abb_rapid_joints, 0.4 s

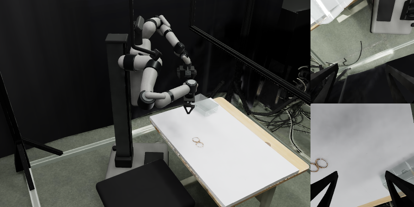R joints -4 73 -6 -142 -23 -49 -92, 347 -178 127, -1 2 -100, 2 100 2, 89. L joints -54 73 -74 -141 -6 58 -59, 350 181 127, -1 0 -100, -100 -1 1, 89. Torso joints 560. Base. Camera 204 -1732 1220, -3 82 -56, 100 4 0
T_ROB_R: MoveAbsJ [-3.8,73.4,-6.3,-142.4,-22.6,-49.4,-92.1], vmax, fine, tool0;
T_ROB_R: g_MoveTo 89.4;
T_ROB_L: MoveAbsJ [-54.4,72.6,-73.6,-141.0,-5.6,58.4,-58.7], vmax, fine, tool0;
T_ROB_L: g_MoveTo 89.3;
Set_torso [560.0];
Set_base [0.0,0.0,0.0];

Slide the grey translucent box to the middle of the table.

T_ROB_R: MoveAbsJ [-6.8,72.9,-12.7,-139.7,-24.0,-41.7,-89.4], vmax, fine, tool0;
T_ROB_R: g_MoveTo 88.1;
T_ROB_L: MoveAbsJ [-51.1,74.3,-69.9,-140.5,-1.2,54.3,-55.0], vmax, fine, tool0;
T_ROB_L: g_MoveTo 89.9;
Set_base [-0.2,0.0,0.0];
